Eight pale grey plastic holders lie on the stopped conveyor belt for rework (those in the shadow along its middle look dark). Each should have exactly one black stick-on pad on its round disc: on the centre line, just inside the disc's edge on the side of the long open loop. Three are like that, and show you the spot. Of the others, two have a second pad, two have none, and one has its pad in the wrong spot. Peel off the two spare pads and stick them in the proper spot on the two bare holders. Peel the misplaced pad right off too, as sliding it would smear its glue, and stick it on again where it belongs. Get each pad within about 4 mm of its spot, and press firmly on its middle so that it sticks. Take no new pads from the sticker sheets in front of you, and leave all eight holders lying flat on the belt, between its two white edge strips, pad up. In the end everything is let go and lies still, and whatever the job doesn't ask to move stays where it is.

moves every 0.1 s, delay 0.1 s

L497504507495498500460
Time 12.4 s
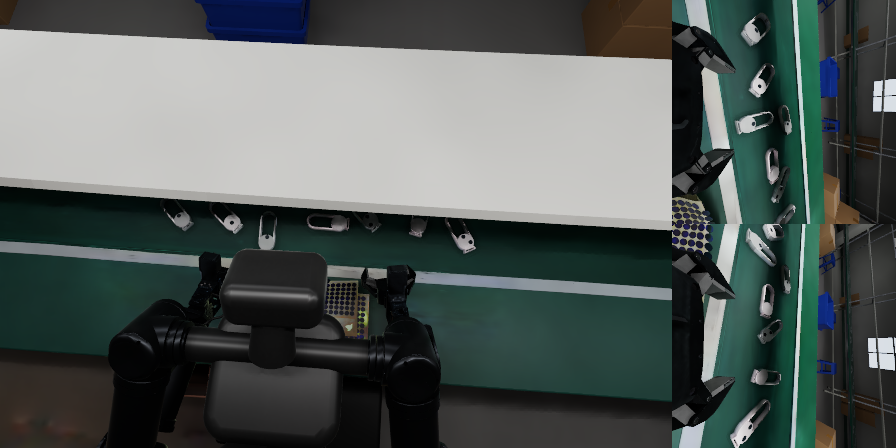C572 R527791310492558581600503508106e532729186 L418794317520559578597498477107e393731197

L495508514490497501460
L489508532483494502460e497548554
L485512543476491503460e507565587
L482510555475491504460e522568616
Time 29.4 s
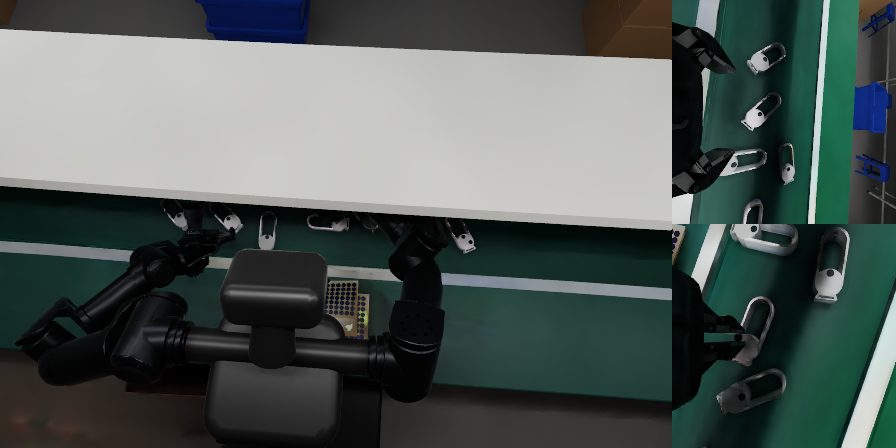C572 R489815351499600500596501527012e536732302 L399798338499582557600500502106e348724247

hold
hold
hold
R499507500
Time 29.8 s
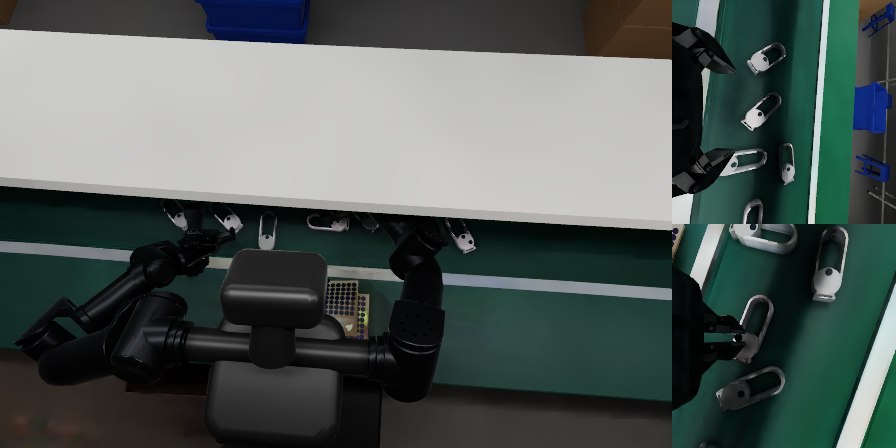C572 R489815351500600501596500527012e536731302 L399798338499582557600500502106e348724247

R500515500
R501517499
R500514499
R500509500
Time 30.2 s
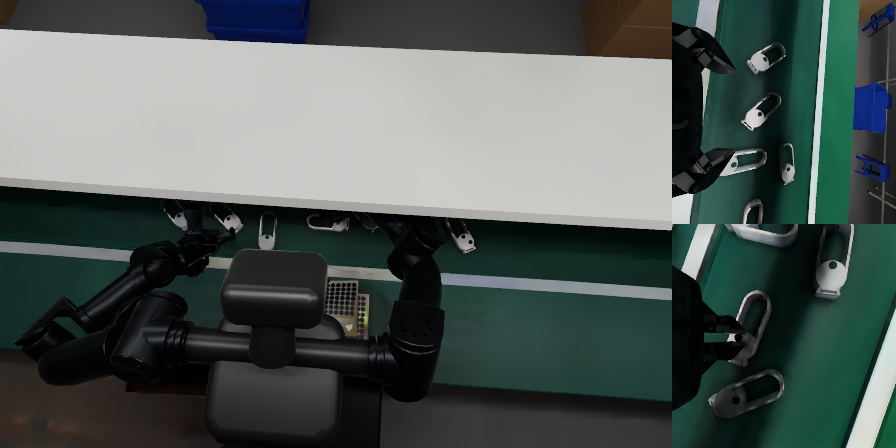C572 R489820351499600501596501527012e535731302 L399798338499582557600500502106e348724247

R500506500
R499503500
Re498495504
Re499495504
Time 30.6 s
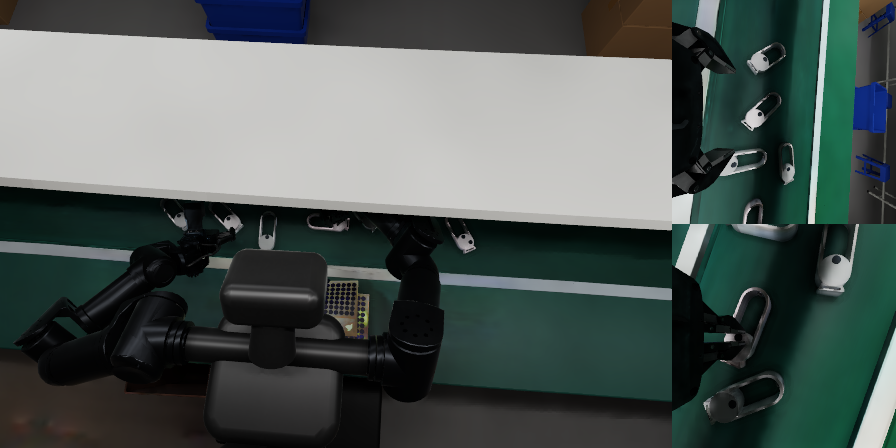C572 R489822351499600500596501527012e534731302 L399798338499582557600500502106e348724247

R503500501
hold
hold
hold
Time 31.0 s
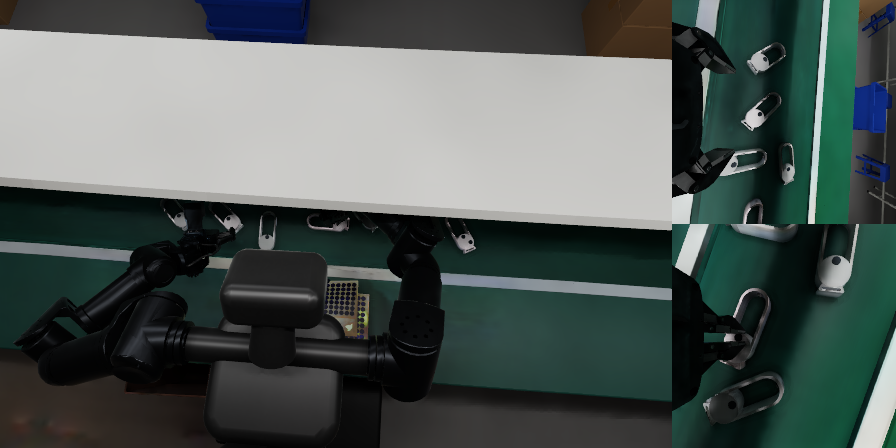C572 R489822351500600501596500527012e535730303 L399798338499582557600500502106e348724247

R501501500
R500502500
R500503501
R500503501
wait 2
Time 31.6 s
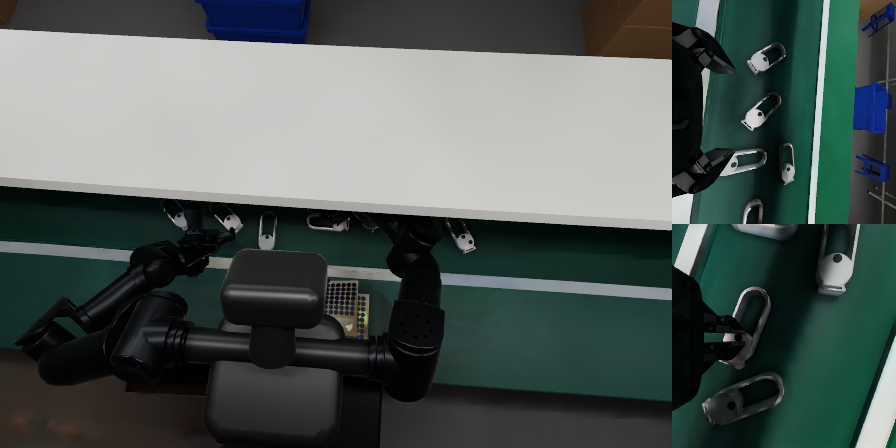C572 R489823351499600500596501528012e534730303 L399798338499582557600500502106e348724247

R500500501500500499514
R500500501500500499507
R500496501
R500492500
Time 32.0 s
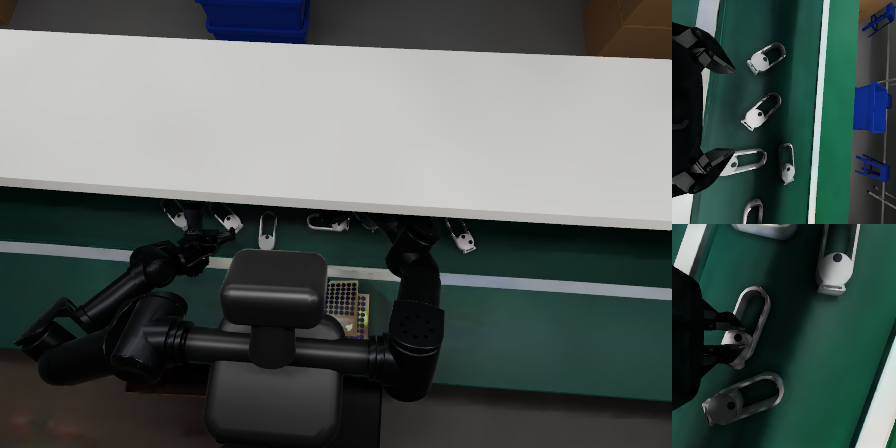C572 R489822351500600500596500527020e534730304 L399798338499582557600500502106e348724247

R499493500499500501480
R500498500499500501480
R500502500500500500489
R499504500
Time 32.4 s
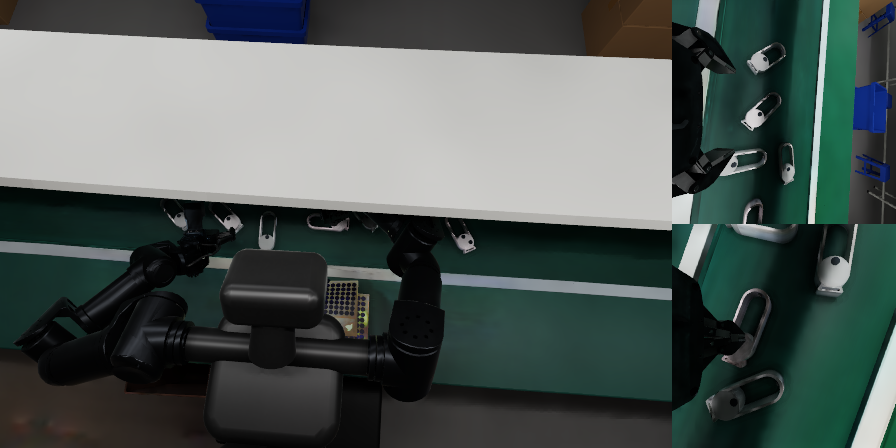C572 R489821352500600500596500527000e534729304 L399798338499582557600500502106e348724247

R499505500e499496504
R499504499e499495504
R502502501
R502503501
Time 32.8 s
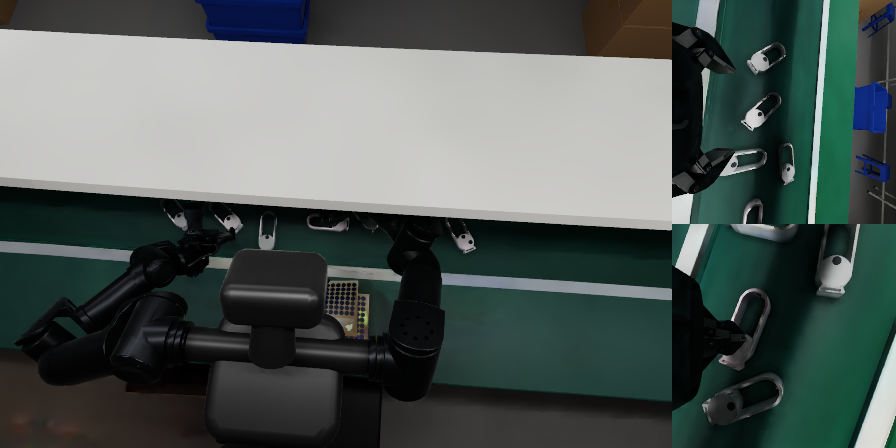C572 R489822351500600500596500528000e534728304 L399798338499582557600500502106e348724247

R502503501
R502502501
R502502501
R502502501
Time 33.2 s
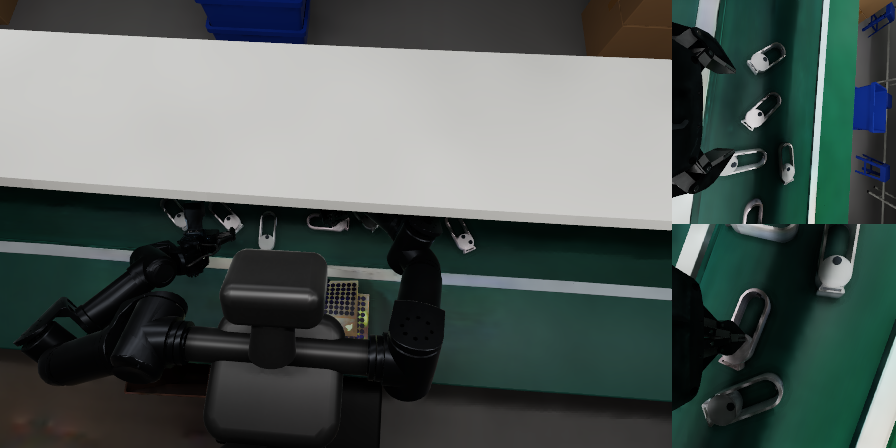C572 R489822351499600500596501528000e534728305 L399798338499582557600500502106e348724247

R502499501
R502495501
R501486500500501500526
R500479500500501500526
R500482500500500500520
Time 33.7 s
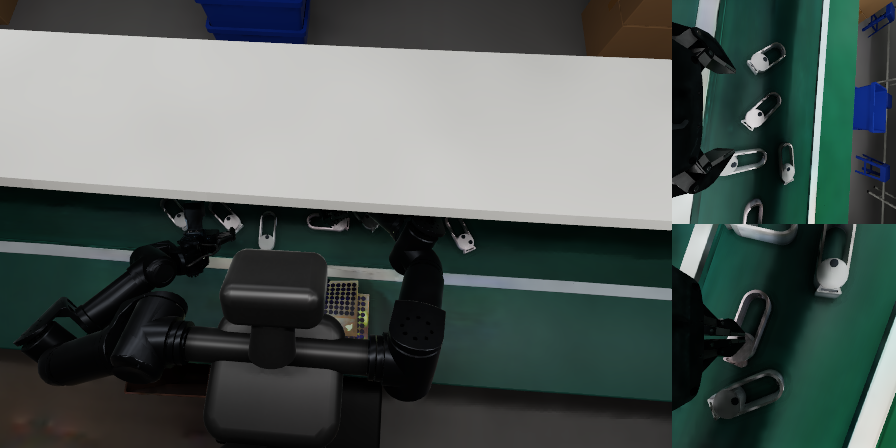C572 R489819352500600500596500527012e536728304 L399798338499582557600500502106e348724247

R500488500500500501505
R500495500
hold
hold
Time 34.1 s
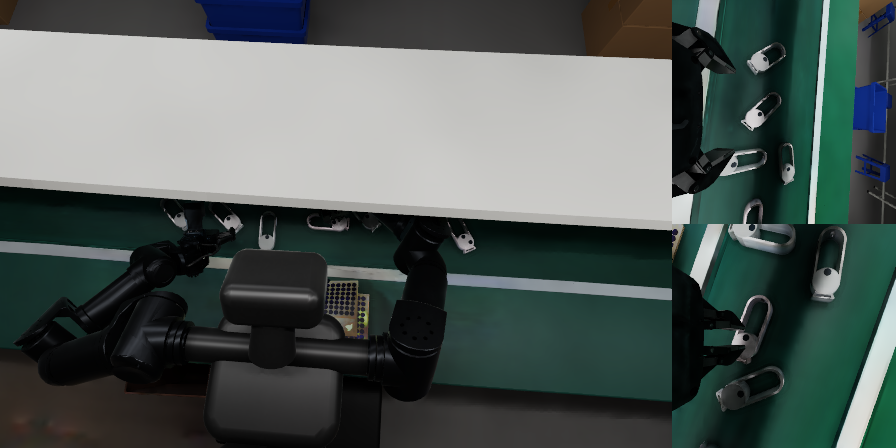C572 R489815352500600501596500527024e539728304 L399798338499582557600500502106e348724247

hold
R511499497499498500500
R522497495
R545495494500497499500
R560494491500495500500
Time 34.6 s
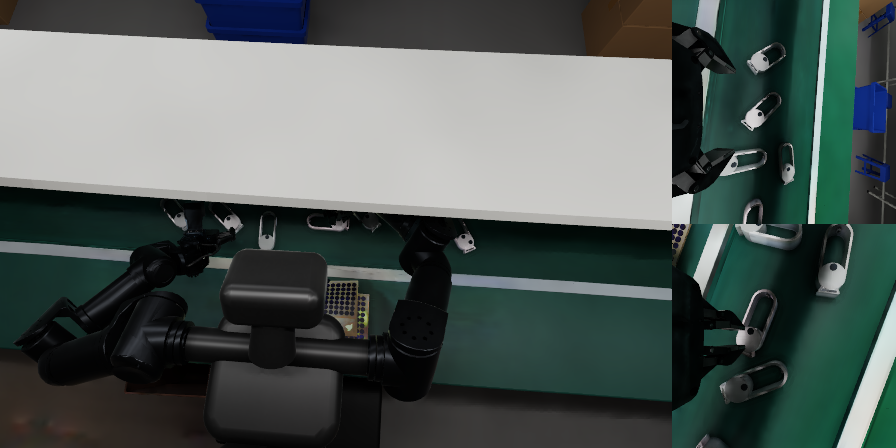C572 R495814350499600500595501530024e544727303 L399798338499582557600500502106e348724247

R570495490501495499500
R570494490501495499500
R568495489500495499500
R569496490500495499500
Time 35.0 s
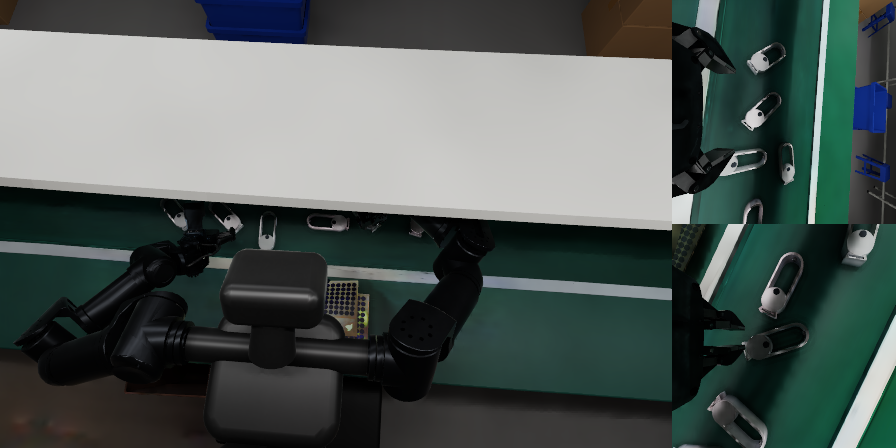C572 R520812346499600500593501537024e562723297 L399798338499582557600500502106e348724247

R569497490500494499500
R570498489500494499500
R569498489500495499500
R569499489500495499500
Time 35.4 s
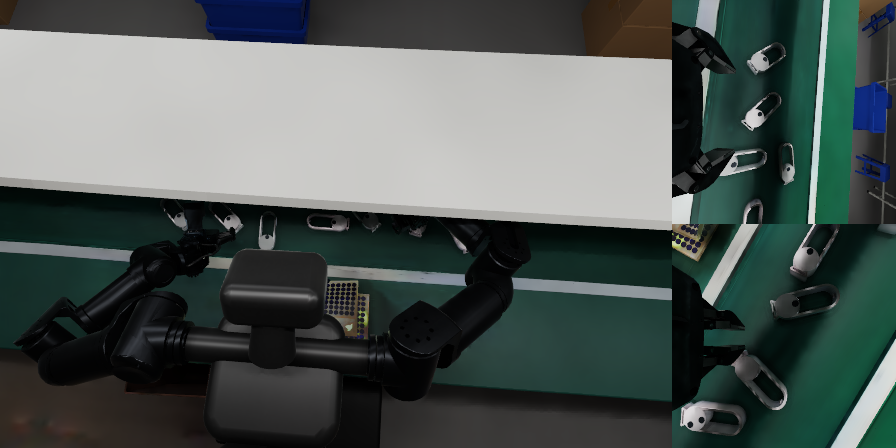C572 R547812342499600500589501545024e576716289 L399798338499582557600500502106e348724247

R569501488500495499500
R569502488500495499500
R569503487500495498500
R568504487500495499500
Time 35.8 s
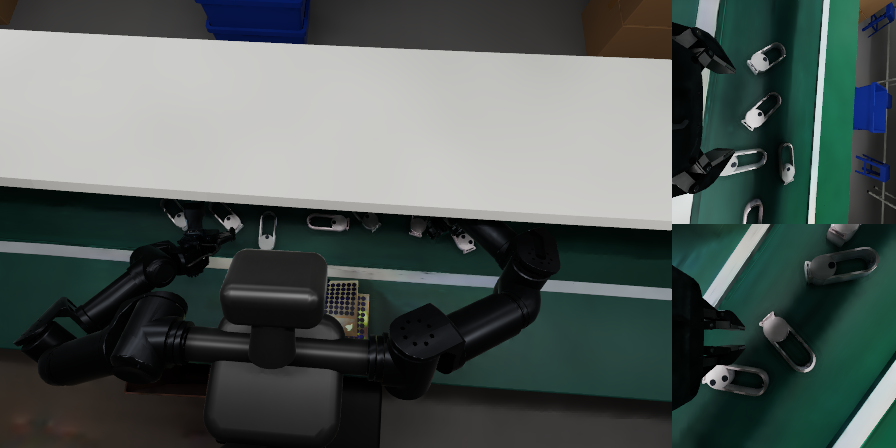C572 R574812338499600500585501552024e586708281 L399798338499582557600500502106e348724247

R562505488500496499500
R557506489500497499500
R538504492500497499500
R526503494e502504493
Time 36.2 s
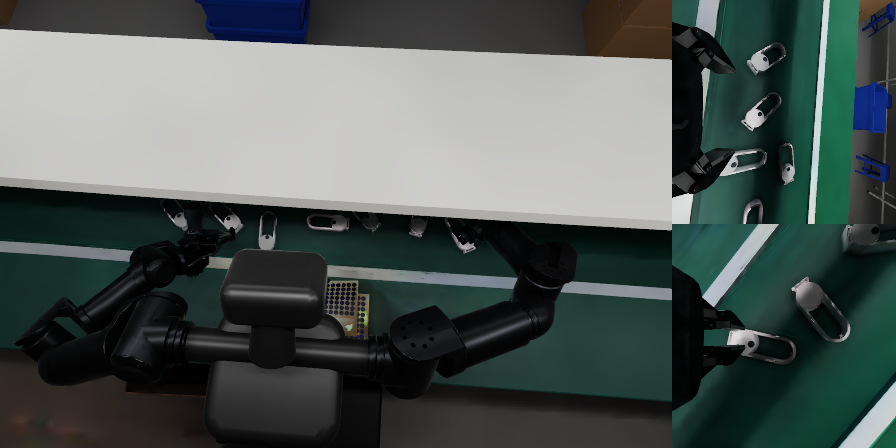C572 R596814335499600500582500558024e590704275 L399798338499582557600500502106e348724247

R510501498e500505496
R503502498
hold
hold
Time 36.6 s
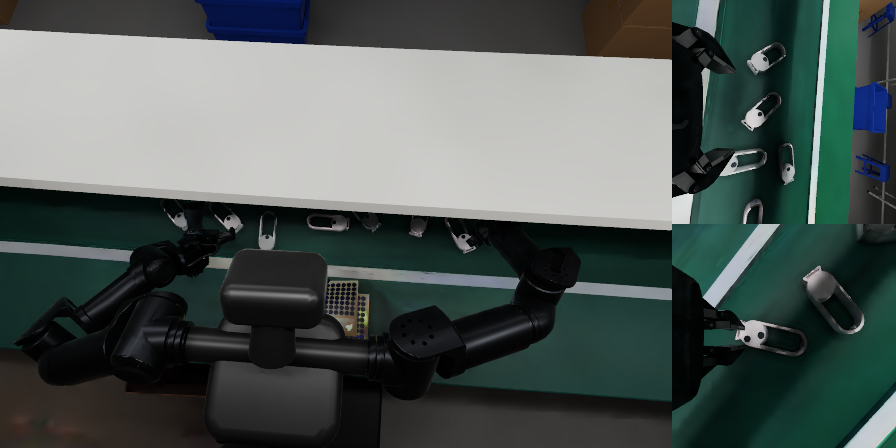C572 R601815334500600500581500559024e591705274 L399798338499582557600500502106e348724247

hold
R500506502
R500513503
R498516501
R499516499
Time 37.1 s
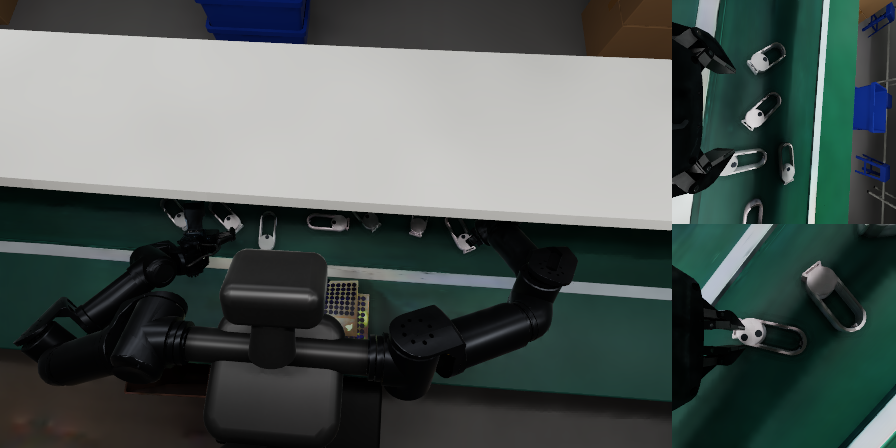C572 R601818334500600501581500558024e590707275 L399798338499582557600500502106e348724247

R500513499
R500510499
R499507500
R499505499
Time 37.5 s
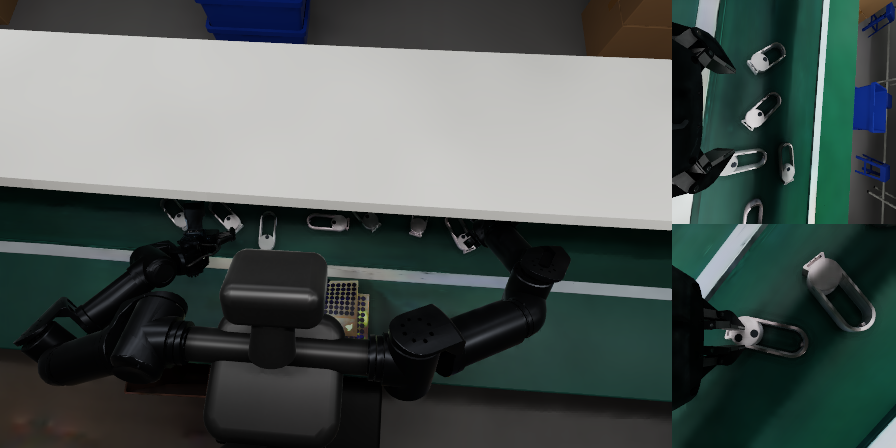C572 R601822334500600501581500558024e588710276 L399798338499582557600500502106e348724247

R500503499
R500503499
R499502499
R499502499
R500502499
R500502499
R499502499
R499502499
R500502499
R500502499
R499502499
R499502499
R500502499
R500501499
R499499499
R500500499499500500483
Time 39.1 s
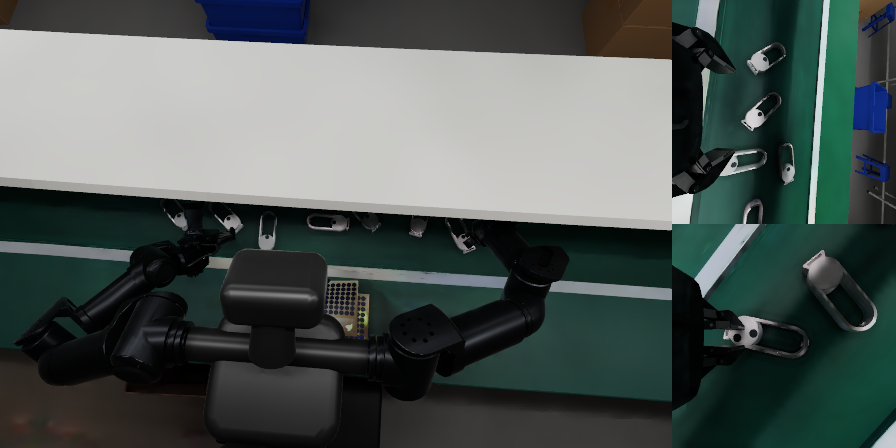C572 R601822334500600501581500558024e588710276 L399798338499582557600500502106e348724247

R500500500499500500483
R500500500500500500489
hold
hold
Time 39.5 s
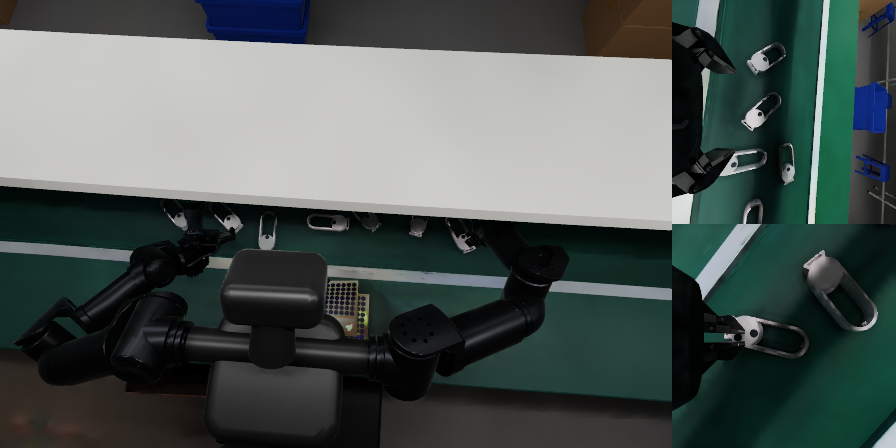C572 R601822334500600500581500558012e588710276 L399798338499582557600500502106e348724247

hold
R500500500504500503504
R500500500508500505500
R500494499506500504500
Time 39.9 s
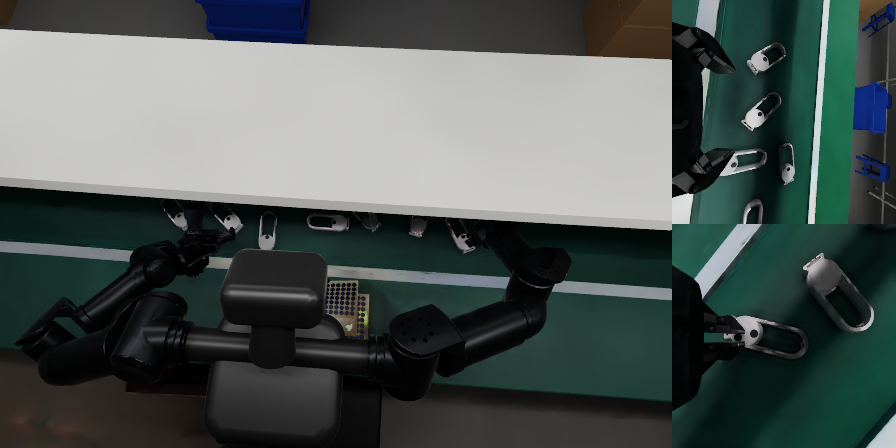C572 R601822334497600504581500558012e589709275 L399798338499582557600500502106e348724247

R500489499
R485484507500500500500
R471480515499500499500
R453481525499499499500
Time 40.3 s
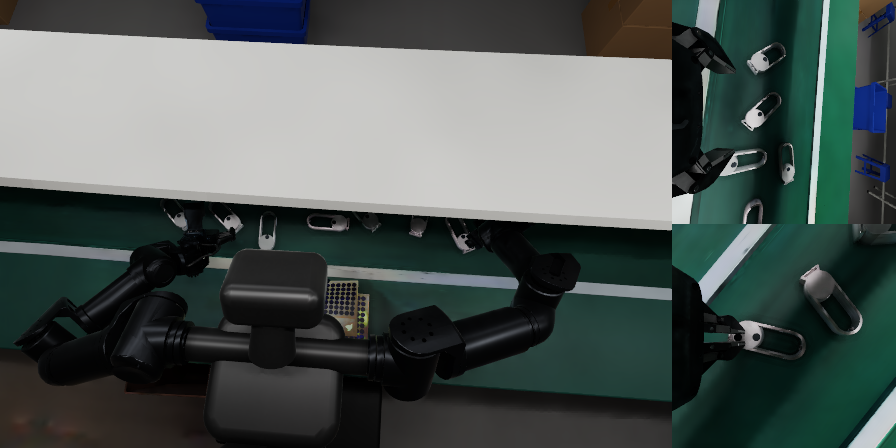C572 R598818334496600505582500558012e591707273 L399798338499582557600500502106e348724247

R446483530499499499500
R441489531498499499500
R442493531498499499500
R447498528e473519528
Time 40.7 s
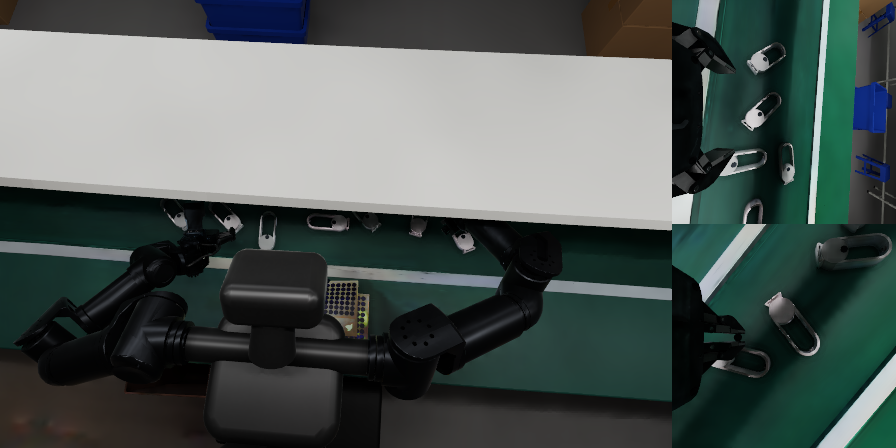C572 R578813344499600502582500558012e585709282 L399798338499582557600500502106e348724247

R453500525499499499500e472519525
R466504514
R477503509
R492502504
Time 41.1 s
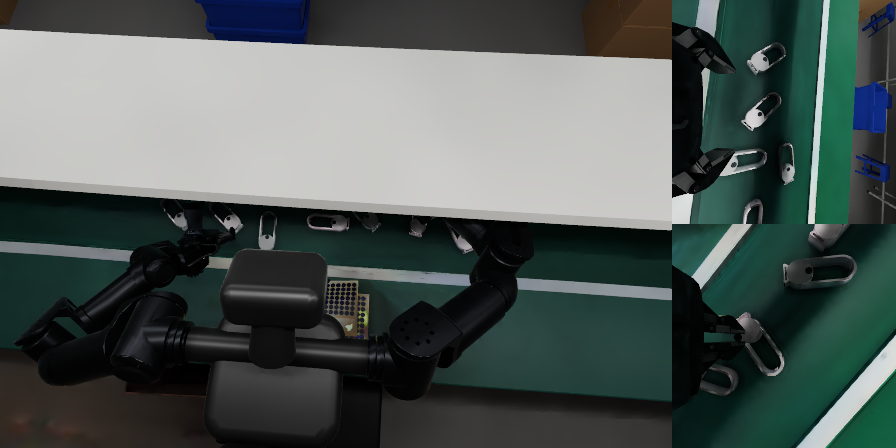C572 R562814351500600500581500559012e576714290 L399798338499582557600500502106e348724247

R497502502
hold
hold
hold
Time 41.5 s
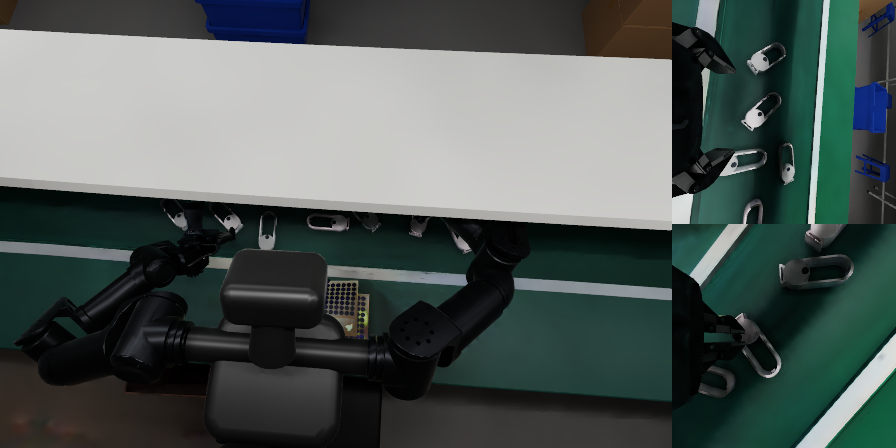C572 R560814352500600500581500559012e575715292 L399798338499582557600500502106e348724247

hold
R500508501
R500516502
R500518500
R500516498
R500510499
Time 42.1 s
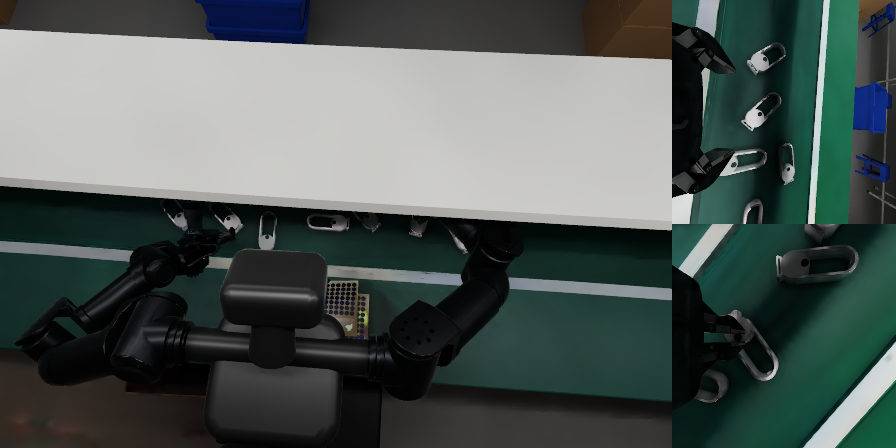C572 R560819353500600501581500559012e572717292 L399798338499582557600500502106e348724247

R500507498
R500503500
hold
hold
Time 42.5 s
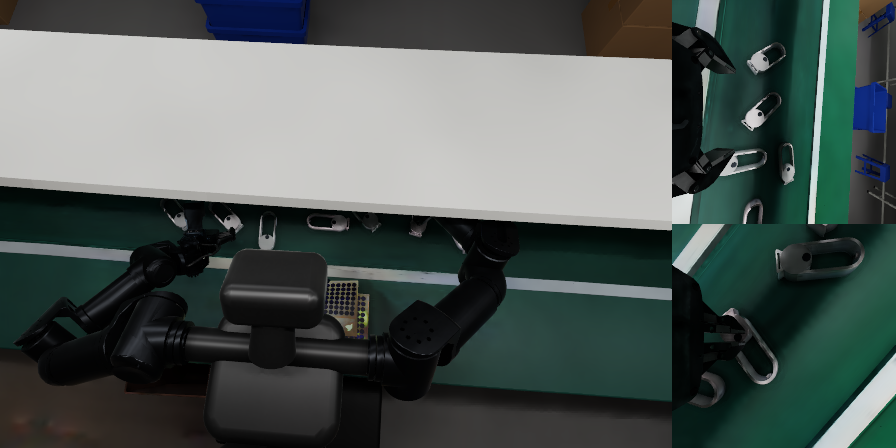C572 R560822353500600500581500559012e571718293 L399798338499582557600500502106e348724247

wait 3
R500501500
R500502500
R500503500
R500503499
hold
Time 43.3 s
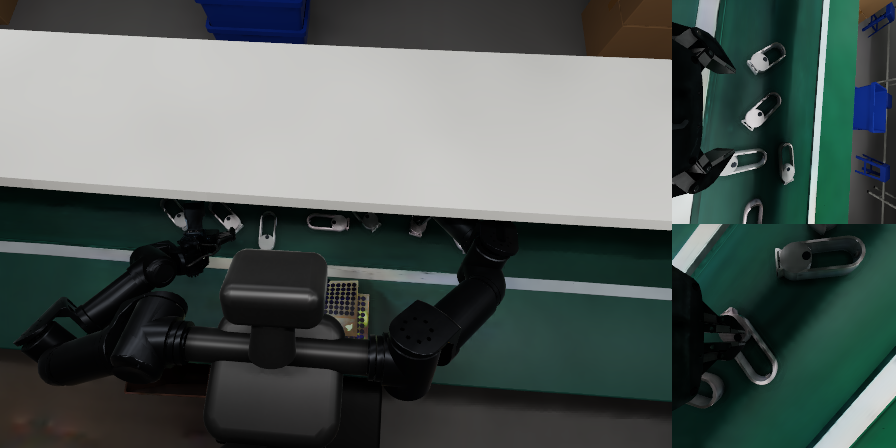C572 R561822353500600500581500559012e571719293 L399798338499582557600500502106e348724247

hold
R500501499500500500514
R500500499500500500507
R499496499
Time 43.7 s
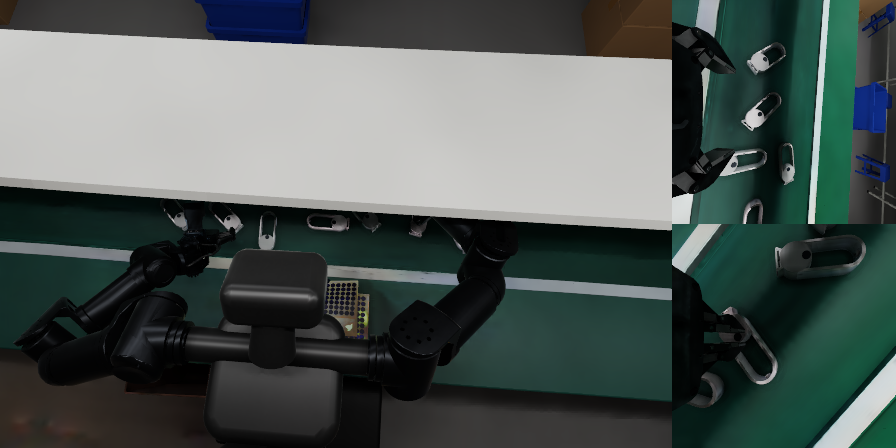C572 R561822353500600501581500559018e571719293 L399798338499582557600500502106e348724247

R499492499
R500493500500500500480
R500495501500500500480
R500500501500501500489
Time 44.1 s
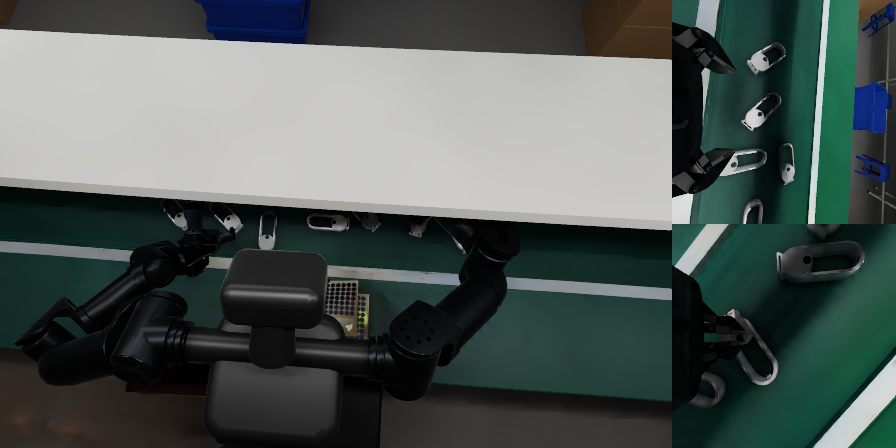C572 R560821352500600500581500559005e572718292 L399798338499582557600500502106e348724247

R501503501
R500503501
R499502501
R500502501
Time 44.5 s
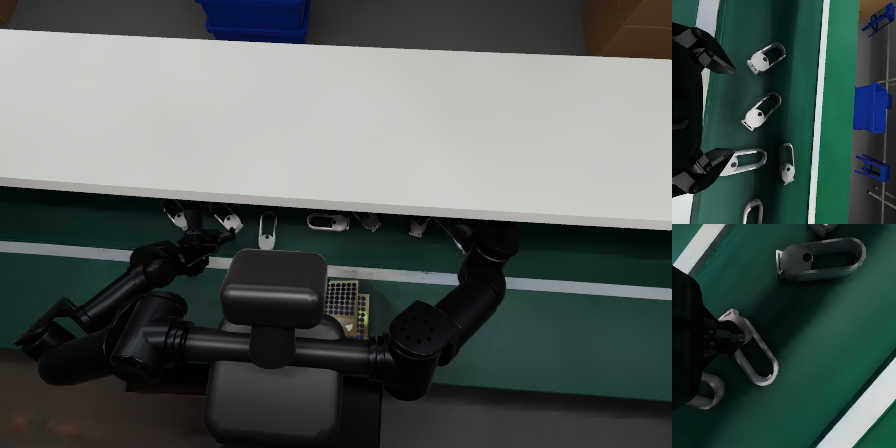C572 R560822352500600500581500558000e571719293 L399798338499582557600500502106e348724247

R500503501
R500503501
R500502501
R500502501
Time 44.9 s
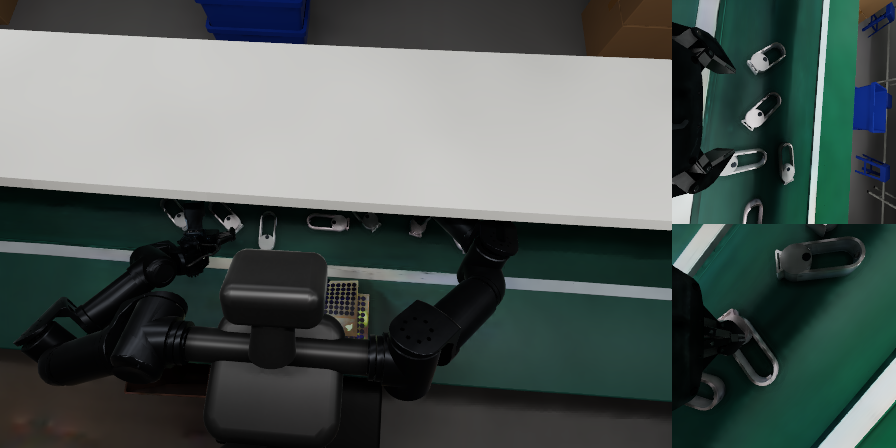C572 R560822352499600499582501558000e571719293 L399798338499582557600500502106e348724247

R500502501
R500498501
R500495501
R500486501501499499526
R500477501500500500526
R501479504501500500520
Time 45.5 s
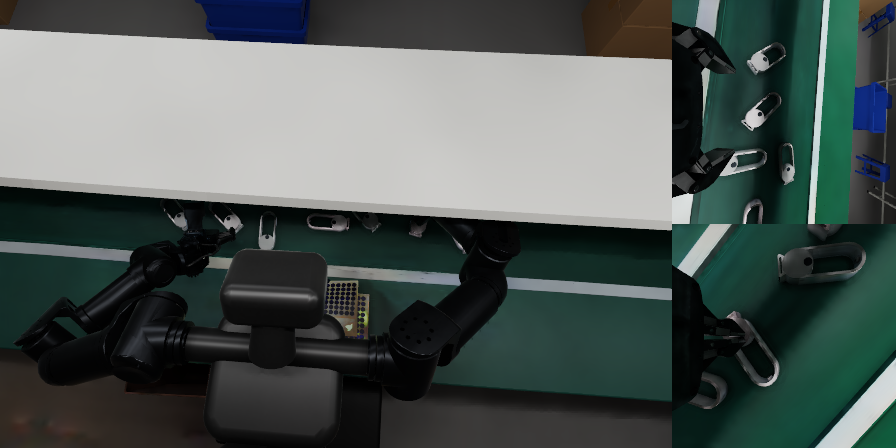C572 R560820352500600499581500559012e572718292 L399798338499582557600500502106e348724247

R502484504501500500505
R501492501
R501495502
R501498501
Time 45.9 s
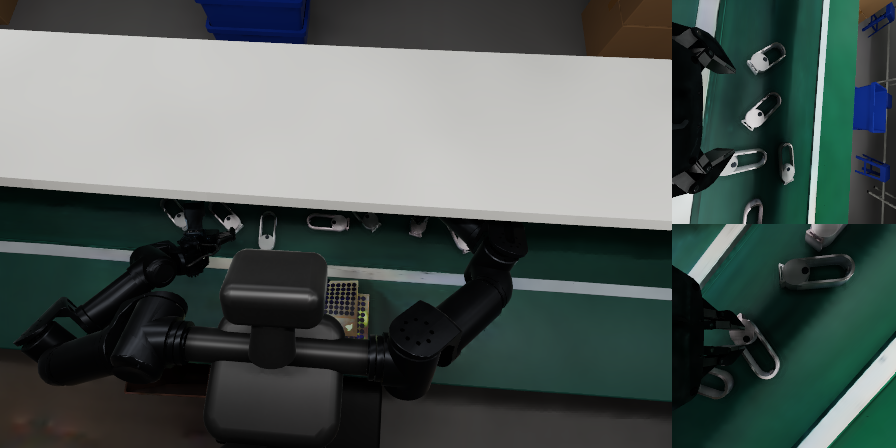C572 R560815352500600500581500559024e574715292 L399798338499582557600500502106e348724247

R501498501
R501498501
R501498501
R501498501
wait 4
R499495496504503502540
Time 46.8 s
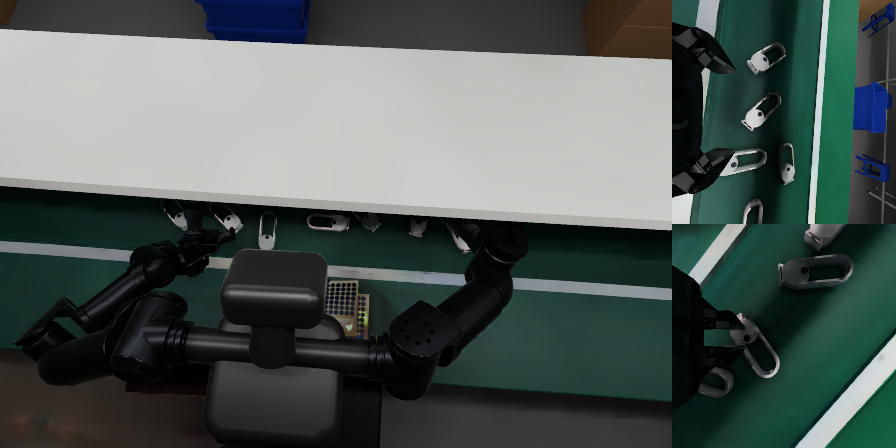C572 R560815353500600500581500559024e575715291 L399798338499582557600500502106e348724247

R499490492508505504540
R501483480514509507540
R500478471519512510540
R503479462521514510540
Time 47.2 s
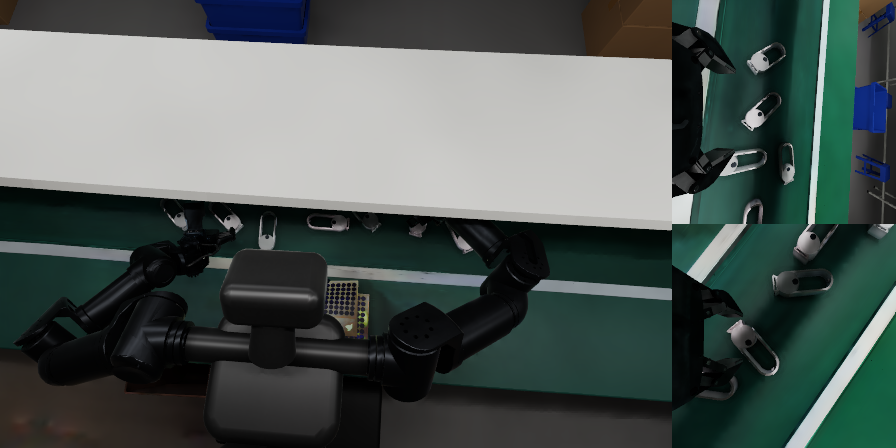C572 R558808350492598517586498551072e584713279 L399798338499582557600500502106e348724247

R504483457520514510528
R503488456517512509512
R504491459514510507500
R502496468508507504500
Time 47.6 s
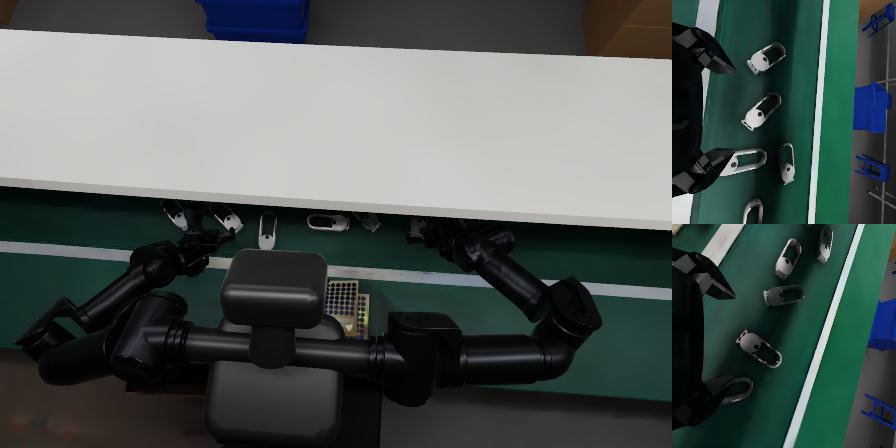C572 R558798339484586549594499533106e597702254 L399798338499582557600500502106e348724247

R502500475504504502500
R500501489502502501500
R501503493
R500502498
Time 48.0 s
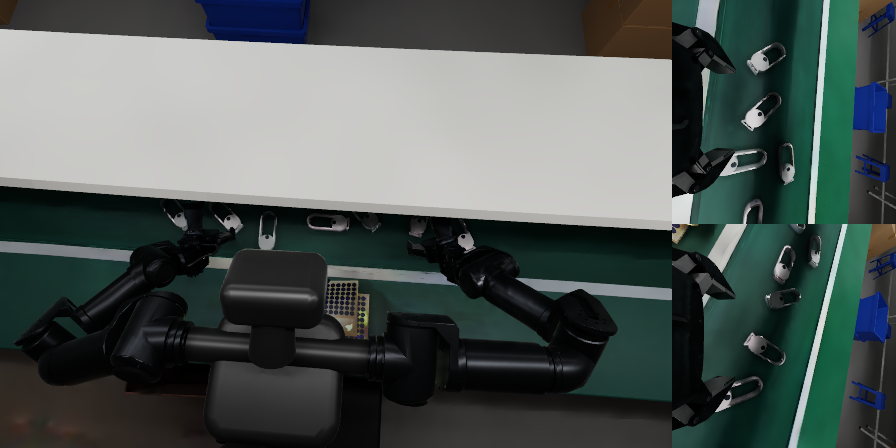C572 R558797332484582555596500527106e599694248 L399798338499582557600500502106e348724247

R500501498
hold
R500501499
hold
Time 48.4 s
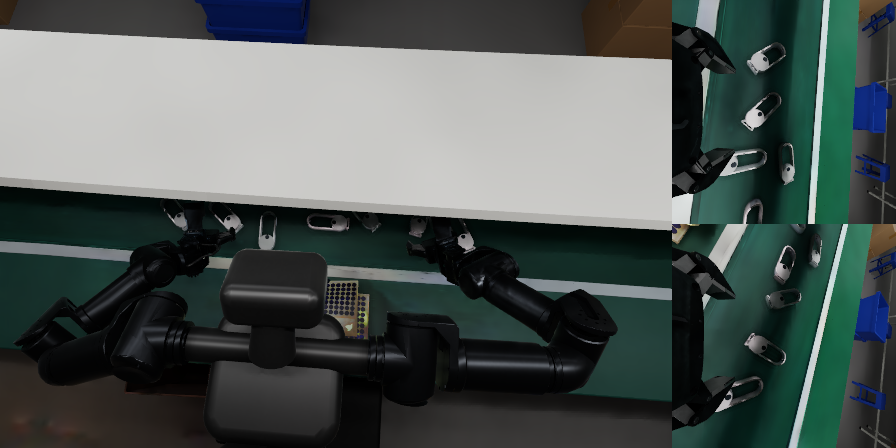C572 R558797332485582555596500527106e599694248 L399798338499582557600500502106e348724247

hold
hold
hold
hold
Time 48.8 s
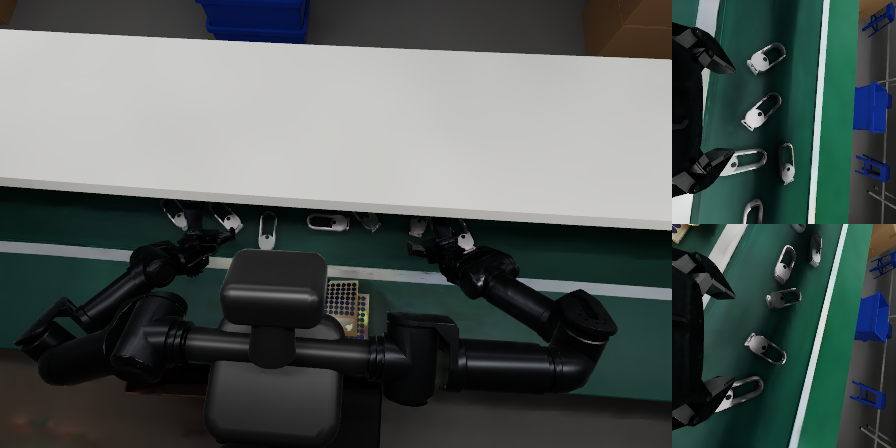C572 R558797332485582555596500527106e599694248 L399798338499582557600500502106e348724247

hold
hold
hold
hold
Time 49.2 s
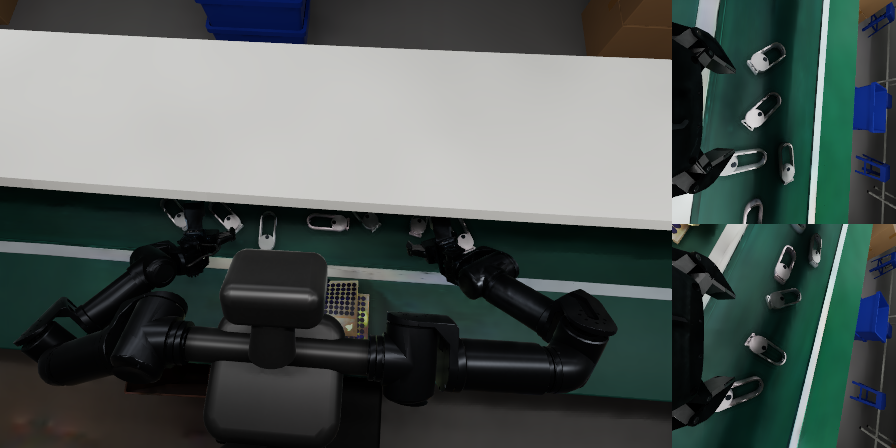C572 R558797332485582555596500527106e599694248 L399798338499582557600500502106e348724247

done
